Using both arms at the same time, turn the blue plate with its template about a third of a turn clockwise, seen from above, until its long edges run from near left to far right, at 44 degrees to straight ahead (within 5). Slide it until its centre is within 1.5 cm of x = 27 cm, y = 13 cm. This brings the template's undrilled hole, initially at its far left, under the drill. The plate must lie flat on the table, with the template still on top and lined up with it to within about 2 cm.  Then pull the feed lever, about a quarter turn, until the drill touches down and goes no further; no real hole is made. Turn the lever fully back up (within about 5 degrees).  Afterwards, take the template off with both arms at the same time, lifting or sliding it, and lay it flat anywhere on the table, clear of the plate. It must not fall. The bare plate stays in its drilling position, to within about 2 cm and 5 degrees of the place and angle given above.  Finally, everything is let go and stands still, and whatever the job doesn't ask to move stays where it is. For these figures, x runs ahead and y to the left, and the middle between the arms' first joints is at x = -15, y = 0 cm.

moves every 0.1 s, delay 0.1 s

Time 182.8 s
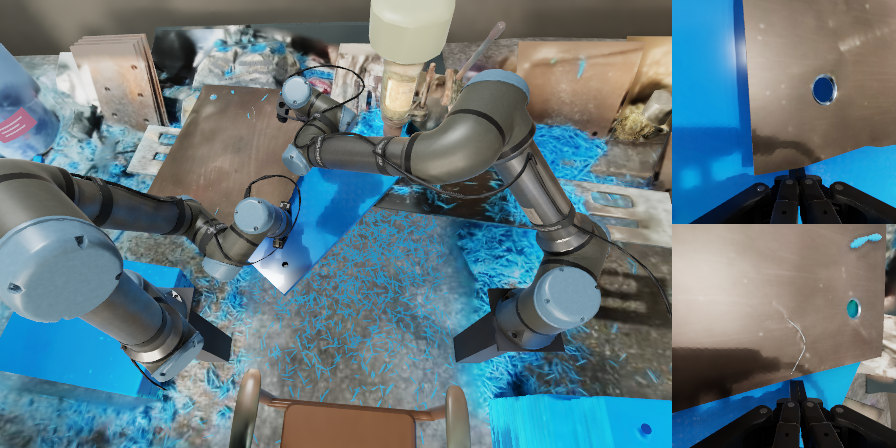C563 R479744467509588546517453587001 L460745374507592538517461590001

R499500501 L497499500
R498500501 L499499501
R496500502 L500499502
R496501502 L500499503500499500500
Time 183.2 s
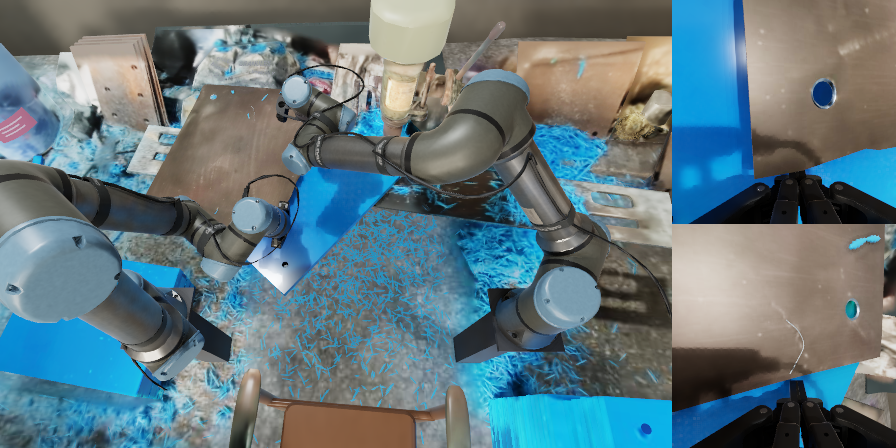C563 R478744467509588546517453587001 L460744374507592538517461590001

R496503501499499500500 L500499504
R496503501 L500500504501498500500
R495503501 L500500504
R495503502499499500500 L500499504
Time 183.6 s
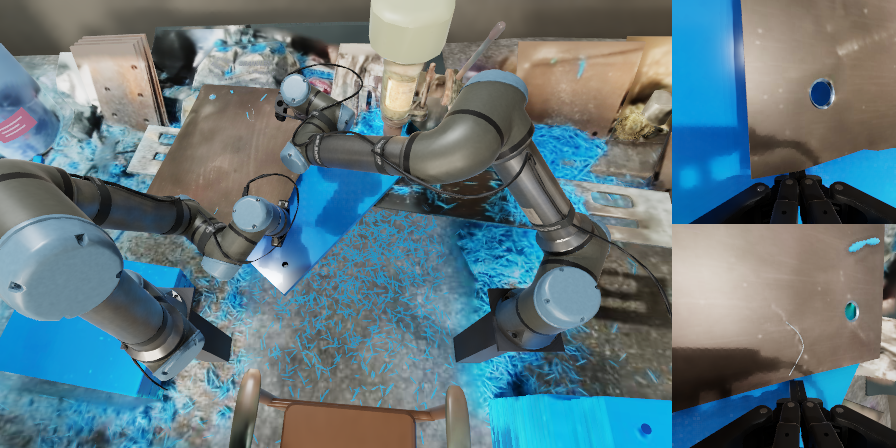C563 R477744468508588546516453587001 L459745375507592539516460590001

R494503502 L500499504
R493503502499498500500 L500499505501499500500
R493503502 L500499505
R493503501499498500500 L500499505501498499500
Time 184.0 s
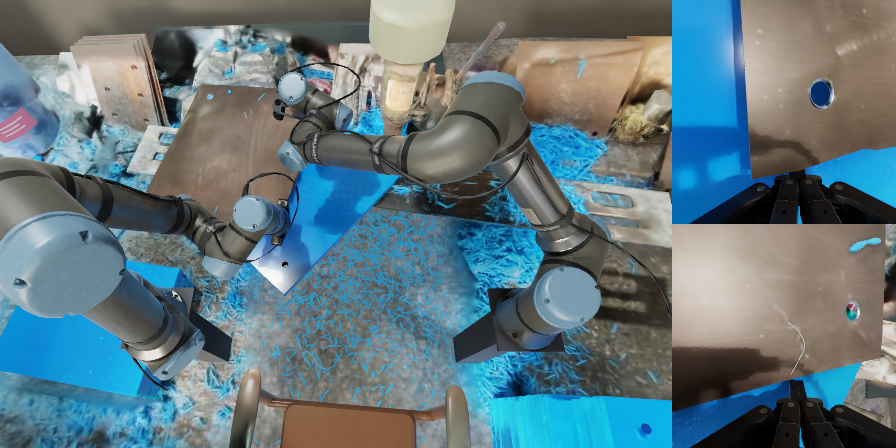C563 R475744468507589545514454588001 L459745377506592540515460590001

R493503501 L501499505501498499500
R492503501499498500500 L500499506
R491503502499498500500 L499499506501498500500
R490503502 L499499507
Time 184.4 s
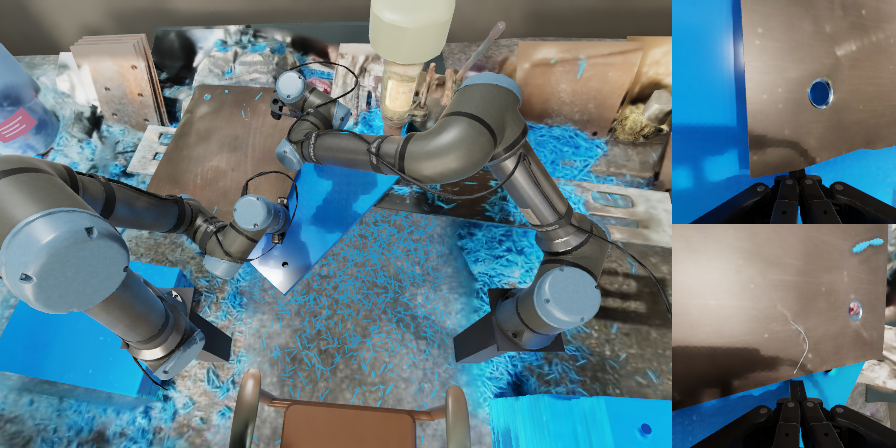C563 R473744469507589545513455588001 L459744378506591541513459590001

R490503502499498500500 L500499507502498500500
R491504502499498500500 L500499507502498500500
R491503502498497500500 L500498507502497500500
R491503502498497500500 L500498507
